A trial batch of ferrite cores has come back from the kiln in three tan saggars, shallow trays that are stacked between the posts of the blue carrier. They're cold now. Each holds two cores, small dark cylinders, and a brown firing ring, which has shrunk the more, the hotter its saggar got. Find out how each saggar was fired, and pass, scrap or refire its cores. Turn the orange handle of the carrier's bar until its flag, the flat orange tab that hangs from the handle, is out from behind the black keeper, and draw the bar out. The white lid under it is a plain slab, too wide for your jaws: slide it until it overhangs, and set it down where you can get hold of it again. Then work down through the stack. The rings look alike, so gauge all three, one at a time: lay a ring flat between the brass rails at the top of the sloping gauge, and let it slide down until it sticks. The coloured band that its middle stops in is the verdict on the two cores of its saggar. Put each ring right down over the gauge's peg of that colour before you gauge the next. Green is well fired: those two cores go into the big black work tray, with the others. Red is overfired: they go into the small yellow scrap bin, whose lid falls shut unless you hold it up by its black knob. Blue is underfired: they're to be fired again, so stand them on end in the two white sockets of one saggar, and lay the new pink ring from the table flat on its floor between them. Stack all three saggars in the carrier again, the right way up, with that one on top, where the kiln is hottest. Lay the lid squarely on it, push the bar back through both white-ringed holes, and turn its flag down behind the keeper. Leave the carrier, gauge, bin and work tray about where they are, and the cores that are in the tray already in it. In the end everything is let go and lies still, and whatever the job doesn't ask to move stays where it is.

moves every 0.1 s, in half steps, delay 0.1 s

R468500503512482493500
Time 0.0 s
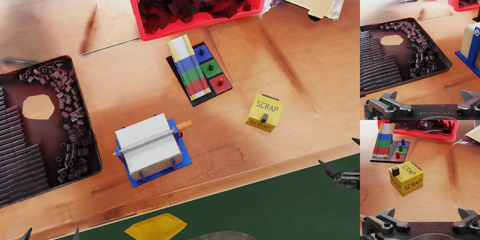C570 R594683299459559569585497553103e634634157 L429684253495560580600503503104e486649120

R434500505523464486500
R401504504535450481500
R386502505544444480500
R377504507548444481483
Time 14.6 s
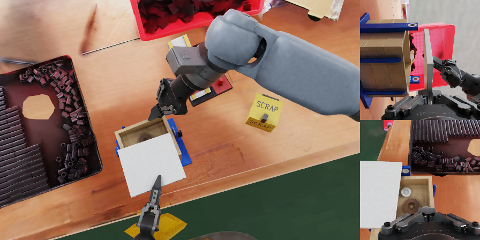C570 R485674314442578478463499593000e611628291 L486671277520501598499400501008e470642117

R633476515495510515500e636488443 L396504435
R633480511495510515500 L390520436499504502493
R630484506495508517500 L388528441
R632488504495508515500 L393524445499502502493e464460493
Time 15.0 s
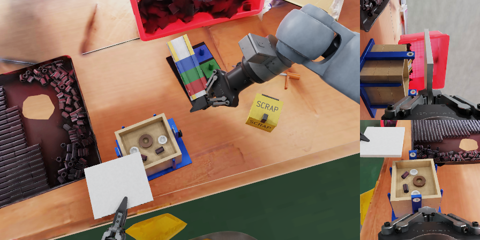C570 R509670317433571479469498595000e633625281 L468672266522501598500400501008e462631112

R632490504493508515500 L423554458
R630490504493508515500 L446588471499502502493
R615498505495508511500 L475616486
R600502507495508509500 L487626496498504499493e470560545
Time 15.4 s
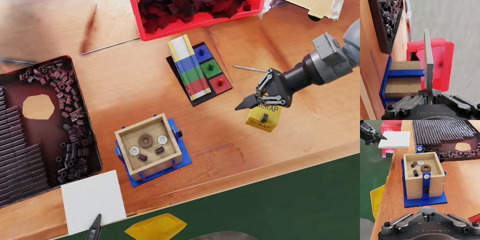C570 R538667317424562480474499596000e653619264 L454687258524501597501400500008e456632115

R566508501497506510500 L496612499e472554544
R548518502498506506500 L494594498
R521514500 L498564499
R509504505 L498546501
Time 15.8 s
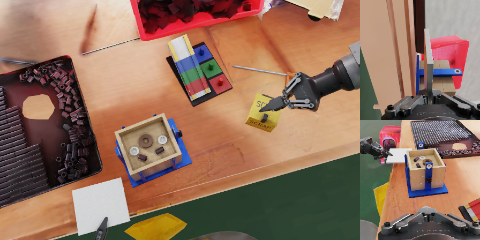C570 R547669316421558481476499597000e658615258 L454705258526502597500400501008e453641121

R501498504 L498520501500500500515
R501498504 L498506499500500500515e490500505
L500498500502500501512e491496503
hold
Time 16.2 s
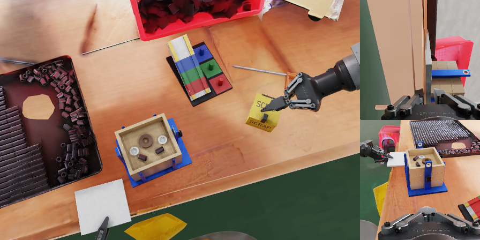C570 R548669317421558481477500597000e659615257 L453709258526501597501400501019e452644123

hold
hold
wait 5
R466504494500502494500 L493500475
R435506487502502486500 L486500450
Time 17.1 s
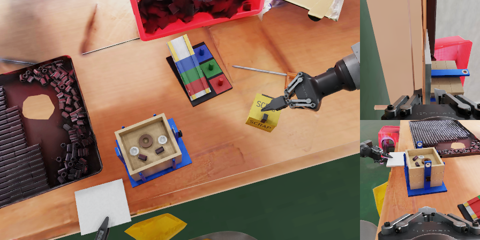C570 R547670318421559483479500598000e657616259 L453708257526500597500400500021e452642123

R394500470503498482514 L479504425
R376500469504500478506 L477502418
R365498463507498477514 L477486443495504511500
R367498464507498475509 L480470475494508521500
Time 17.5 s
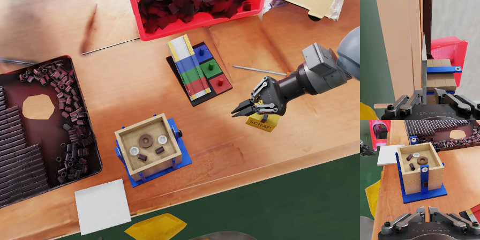C570 R524672313432572486481501598007e647619270 L449708242527503596503400502021e449634119

R368498467506500475523 L482454518495518544500
R367498468505500476517 L487456538494528563500
R380514481509504469524e364254632 L484450552496534568500
R379524485511504464516e316268612 L486452552499538566500
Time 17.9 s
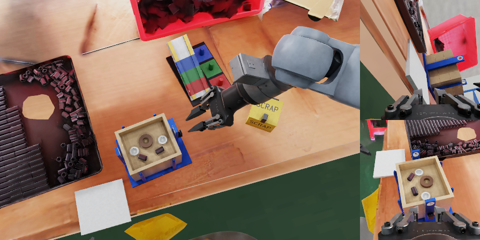C570 R498671305440579486481503598032e627605289 L445701248538521590542409503021e438622119

R407544497513506464514e318326577 L487454550501542565500
R435550508515502471507e351402539 L484454552502546563500
R469550507507502483500 L487454550503548559500
R480536502503502489500 L485454550506552558500e432464559
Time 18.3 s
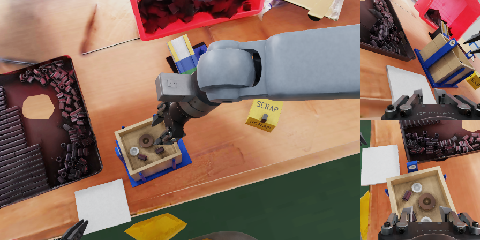C570 R482679304456589493483500599046e601580301 L442692258551541575576438482021e423612129

R496522505502502494500e464472502 L486458548507556554500
R500510500e474462496 L483456549507558552500
R504500507 L479456548508560548500
L477456547510562543500
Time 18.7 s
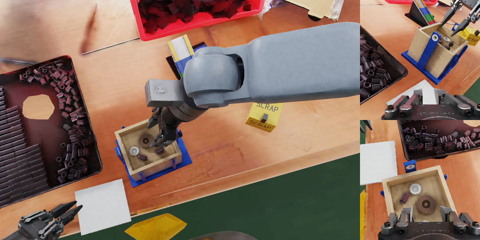C570 R481682304458590493484500599046e594576302 L440686266559558556580466450021e411604142

Re481462494 L475456549511564539500
Re476452491 L474456551512566537500
R507500506 L474458551514568531500
R505502504 L475460549513568527500
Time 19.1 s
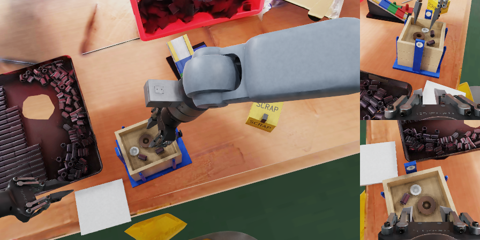C570 R481682304458590494484500599046e591569301 L437676276564572527546493411021e399592169

Re478464491 L474460559507546519500
Re471454487 L476456572503524509500
R507500506 L490478560501510502500
R505500504 L503498545
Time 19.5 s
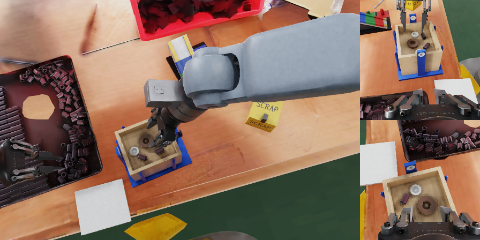C570 R481682304458590494484500599046e588565299 L434668288562577515524500403021e397582190

L507506519
Re489484495 L502502507
Re489484495
R504502501
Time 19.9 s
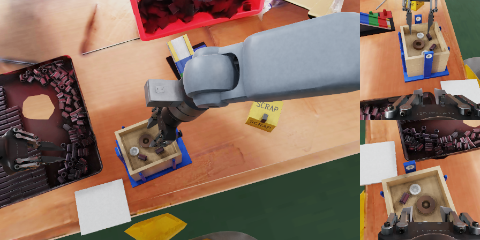C570 R481682304458590494484500599046e587563299 L434669290562577514524499403021e398581195

R504502501
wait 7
R492520500
R482538499
R482544497
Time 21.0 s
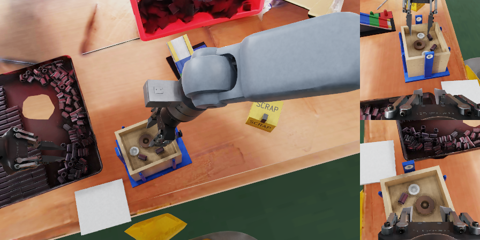C570 R479685304458591494484499599046e585564299 L435669290562577515524499403021e398581195

R486536498
R493520502500502500460
R498508501500502500460
R499502502500500500464
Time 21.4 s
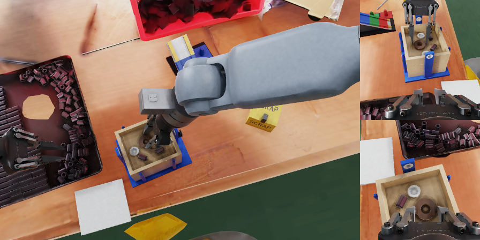C570 R477690304458591494485499599035e581568300 L435669290562577515524499403021e398581195

R500502500500500500466
R500502500500500500466
R501502498500500500466
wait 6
R502472501
R503442505504498501490
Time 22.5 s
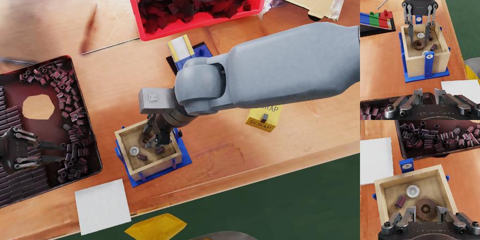C570 R478689304459591494484500599035e583566300 L435669290562577515524499403021e398581195

R508422542511496505490
R519424568514494508490
R535454607518494510490
R541478627520494510490
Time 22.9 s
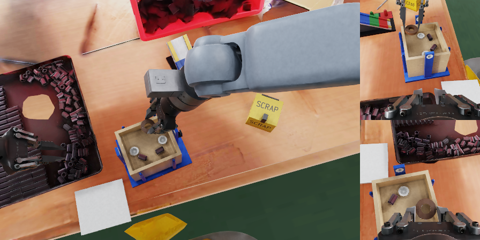C570 R481676315454589500479490597035e589561298 L435669290562577515524499403021e398581195

R548492640519496508490
R546494639519496508490
R545500641520496508490e539540510
R548504640520496508490e538552512
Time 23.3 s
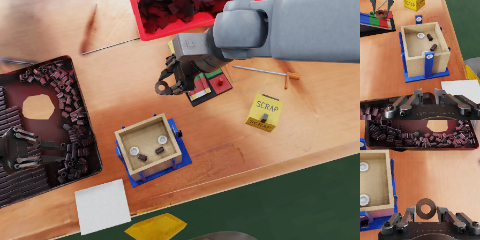C570 R490675342449585509475475593035e596563298 L435669290562577515524499403021e398581195

R543510634518496510490
R541512634519496508490
R534526615517498505490
R527536598515498505490e496558513
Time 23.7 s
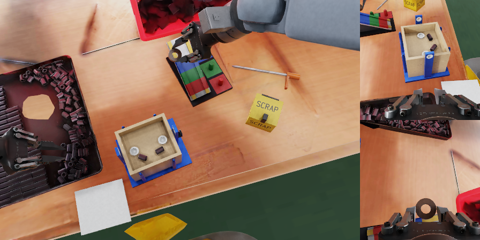C570 R497677364443581516473463589035e599572300 L435669290562577515524499403021e398581195

R511538562511498503490e494554513
R502532540508500502490
R498512520
R497500510
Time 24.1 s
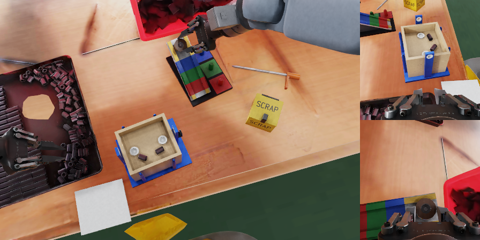C570 R499685374442579521472457586035e598580302 L435669290562577515524499403021e398581195

R500494508
R498494506
R499496504
hold
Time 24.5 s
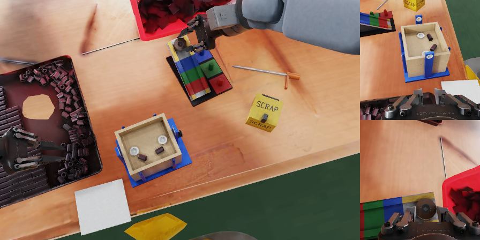C570 R499685376442578522473456585035e597581302 L435669290562577515524499403021e398581195

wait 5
R499506502
R498512506
R498516506
R498514506
R499508504500502500514
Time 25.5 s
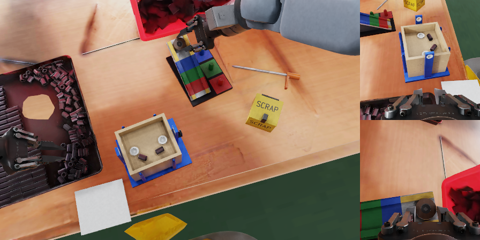C570 R498687377441578522472456585035e596582303 L435669290562577515524499403021e398581195

R499504502500502500513
R500502500500502500512
hold
hold
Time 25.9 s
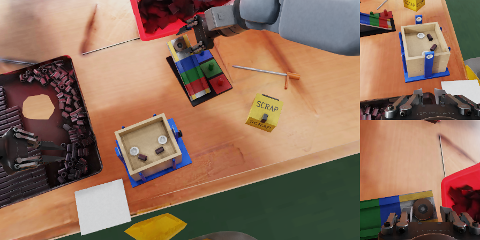C570 R498687377442578522473456585047e595582303 L435669290562577515524499403021e398581195

hold
hold
hold
R507484490
R512466481
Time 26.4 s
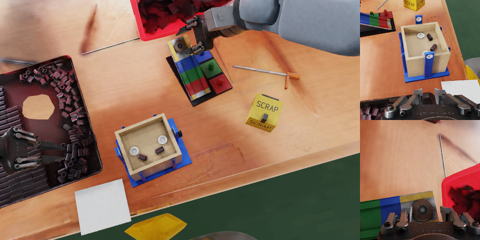C570 R499687376442578522473456586047e598581302 L435669290562577515524499403021e398581195

R531474459
R548496437
R563522421e587496476
R558522419496500499500e585506473
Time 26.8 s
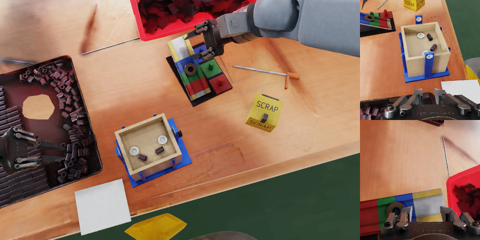C570 R508684367442578523474455585047e608577299 L435669290562577515524499403021e398581195

R540516437
R526512449
R513502477
R509502492
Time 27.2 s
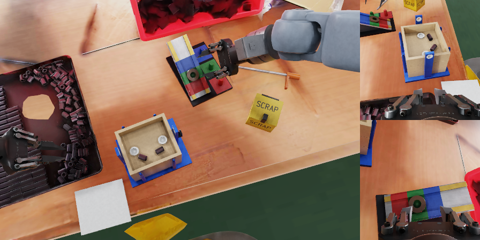C570 R514687358442578522474457586047e618578296 L435669290562577515524499403021e398581195

hold
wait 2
R484520497500502500500
R466540494499504502500
R468548495498504501505
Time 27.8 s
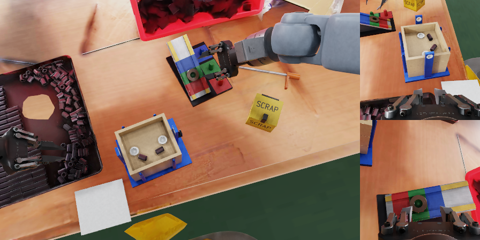C570 R511690356442578523476456587047e617579297 L435669290562577515524499403021e398581195

R482542505498502499505
R492530514
R492526514e492528506
R497514511502502501460e499522502
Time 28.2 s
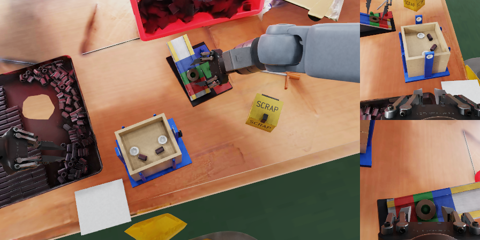C570 R508696357442578523476457587052e612583299 L435669290562577515524499403021e398581195

R499506504500502500460
R499500502500500500460
R500500500500500500466
R500500500500500500466
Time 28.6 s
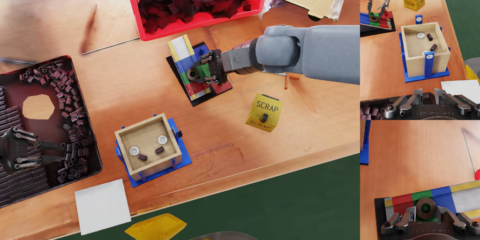C570 R508698358442578523477457587035e612586299 L435669290562577515524499403021e398581195

R500500500499500502466
hold
hold
hold
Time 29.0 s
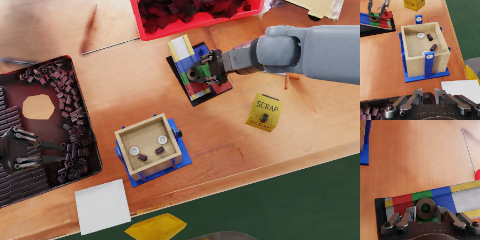C570 R508698358442578523477457587035e613586299 L435669290562577515524499403021e398581194

hold
R496490505496516505490 L530504505498496508500
R495480509494530513490 L560506508493492515500
R499466510494526513490 L603508506489490522500
R501460511493518508490 L619512507486488527500
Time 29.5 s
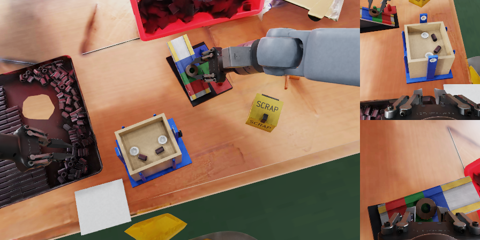C570 R508695360441575529491458590035e615586298 L441670292555582516531498405021e398579196

R518464522477516499490 L633512502488490528500
R539476529462516493490 L632512504488490528500
R559486547460522488490e484502506 L625516502488490526500
R563494548459526483490e471508512 L618522504490490526500
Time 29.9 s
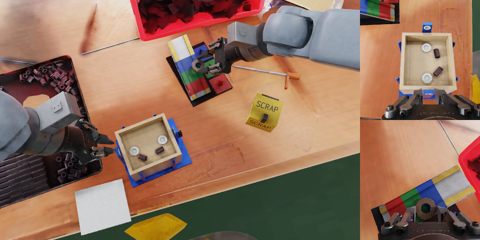C570 R515690363447583518503481598035e614585298 L468673296534593513543497410021e404569211

R547516537465524485490 L594532501491490522500e583404619
R534530531473520486490 L569534500494492521500
R520538516486508490490 L533534502495494517500
R511534512498498493490 L520532498497496511500e555466554
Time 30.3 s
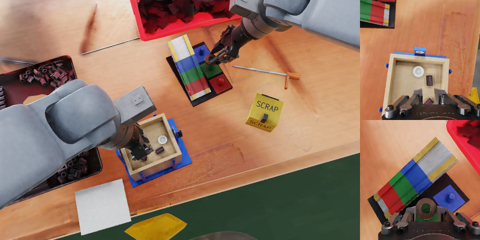C570 R522694369457590507515500599035e608587301 L484679297520597511550499413021e416558230

R506522502 L504520499498496506500e532478526
R502510499 L498506499
hold
hold
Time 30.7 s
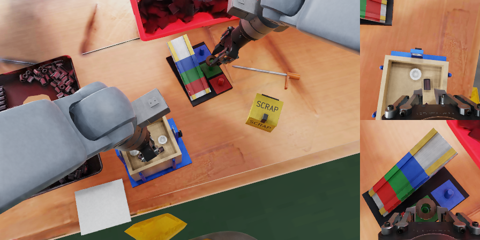C570 R523697369458591506513500599035e605589301 L485682297518598510551500414021e421554235

hold
R502508499
R502516499
R501520498
R500520500
R499524502
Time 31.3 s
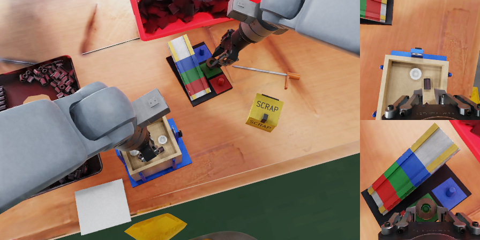C570 R523700368458591506513500599035e605590302 L485682297518598510551500414021e421554235

R501528502
R500528500
R500526500
R500514500500500500514
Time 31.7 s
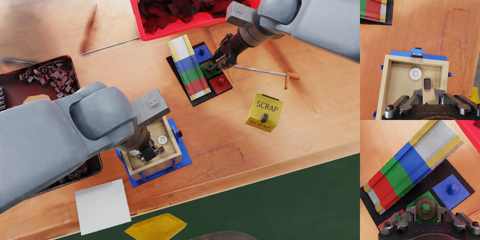C570 R523706368458591506513500599035e604593302 L485682297518598510551500414021e421554235

R502506501500500500508
R499500502500500500506
hold
hold
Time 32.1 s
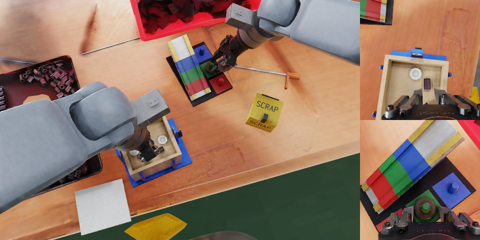C570 R523706369458591506513500599042e603594302 L485682297518598510551500414021e422555236

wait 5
L507520504501498502500
L514542508501496502500
L516544503e533500537
L509536505e538484532
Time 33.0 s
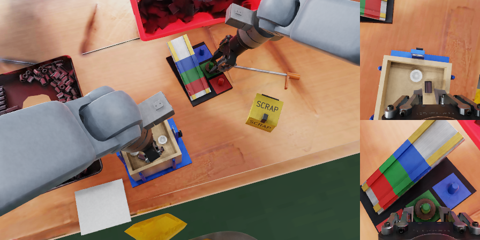C570 R523706369458591506513500599042e603594302 L487688298517598511553500415021e424556239

L498518506502500501478
L497506503500500500478
L500500500500500500487
L500500500500500500488
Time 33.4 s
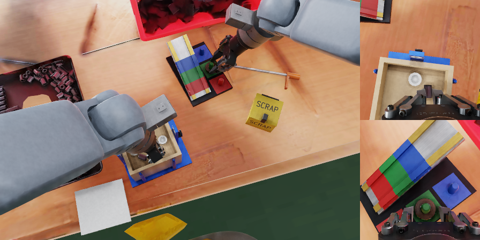C570 R523706369458591506513500599042e603594302 L487690298517598511553501415012e427554242

L500500500500500500488
L501500498500500500488
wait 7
R515472492499496504500 L493472502
R529442486499494510500 L489442503
R547416462499488518500 L451436517e509442457
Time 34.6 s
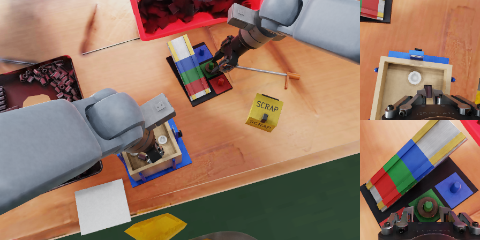C570 R525703367456590504511501599042e607592301 L486687298517598511553500415012e427552240

R550412431497482524500 L418448521502500499490e506444454
R552420409496480526500 L378474530
R549426400498478527500e623498431 L369492534502496499490
R547432393498478529500e620512421 L362506534
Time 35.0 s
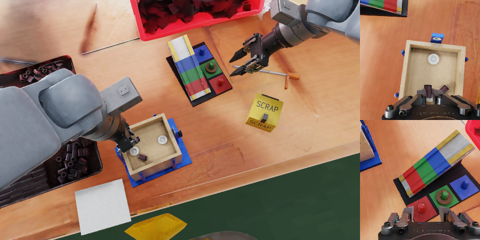C570 R536687354443582497500503600042e628586292 L470678301518598511552500415012e426545232

R541430391499482531500 L362508536e481512488
R541438391500482529500 L362508536502496499490e481518492
R537438392500482529500 L358506535
R526450407501484525500 L356506534
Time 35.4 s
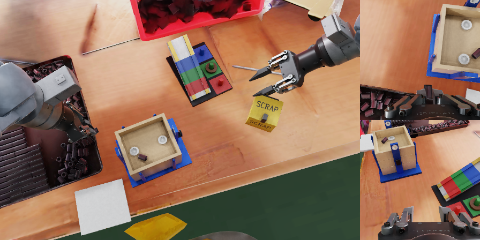C570 R547674331427567486484503599042e650588274 L440680308520597512553500415012e420550229

R517460417502488521500e551520434 L358506535504496501490
R498478439502490515500e531520459 L361522533e470560508
R486496456501494511500 L364536530e471574519
R486500477500496506500 L398566528502496499490
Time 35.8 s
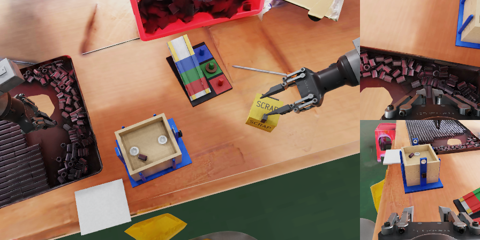C570 R548670318421558482478500597042e657590265 L414684313520597513554500416012e416560231

R494498492 L422586524
R498496499 L458590508
R498496499 L480580504
R498496499 L498556508
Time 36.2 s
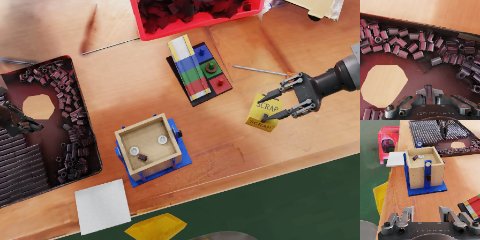C570 R548670317420558481477500597042e658591264 L403701316520597515556501417012e414573236

R498496501 L501546502
R498496501 L501522504501500498514
R498496499 L503506503501502498510
R498496499 L499498504500500500508
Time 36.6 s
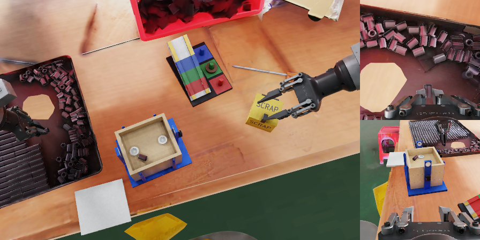C570 R548670317420558481477500597042e658591264 L404707316521597514556500417016e414578239

R498496501
R498496501
R498496499
R498496499
R498496501
R498496501
R498496499
R498496499
R498496501
R498496501
R498496499
R498496499
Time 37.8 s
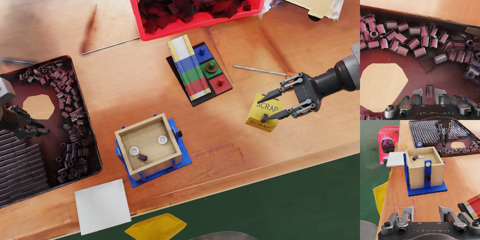C570 R548670317420558481477500597042e658591264 L403706316521597514556501417021e414577239

R498496501
R498496501
R498496499
R498496499
R498496501
R498496501 L495474496
R498496499 L490446491500502500500
R498496499 L507416483501514504500
R498496501 L532406470500526506500
R498496501 L583410467500534506500
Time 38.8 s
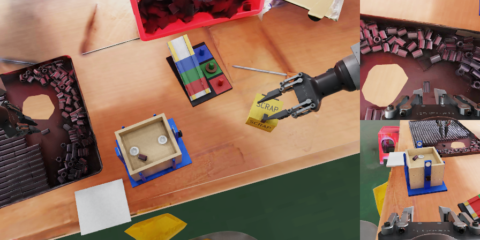C570 R548670317420558481477500597042e658591264 L404694314519597513550502414021e414569235

R498496499 L612424461500536508500
R498496499 L635440455498538508500e512432460
R498496501 L639448456498538506500e514446467
R498496501 L645456456497538503500
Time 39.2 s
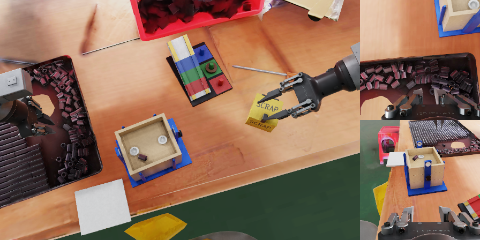C570 R548670317420558481477500597042e658591264 L425679308516598509527504404021e418553228

R498496499 L642460457496538505500
R498496499 L642472459498540506500
R498496501 L640482457498540506500e530472511
R498496501 L630494458496536505500e527486521
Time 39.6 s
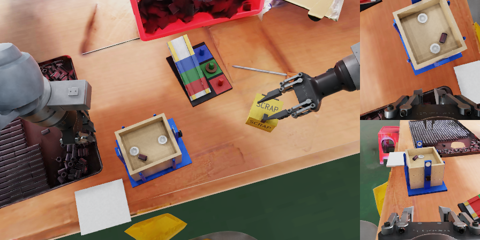C570 R548670317420558481477500597042e658591264 L456671299513599503498503400021e425543228

R498496499 L620502461497532503500
R498496499 L582528470497526503500
R498496501 L553548478498524501500
R498496501 L525554487498518501500
